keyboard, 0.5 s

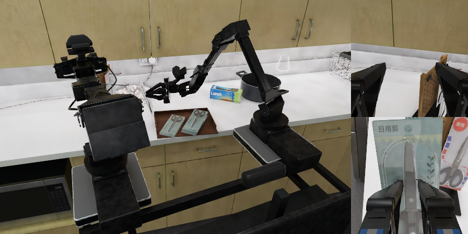R -127 529 1062, -99 14 2, -1 -20 98, 19. L -326 281 823, -43 -5 90, 90 1 43, 65. Camera 747, 0 53 85, 100 0 0

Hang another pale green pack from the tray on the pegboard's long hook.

R> a23 r3 s2 k6 e7 j10 x6
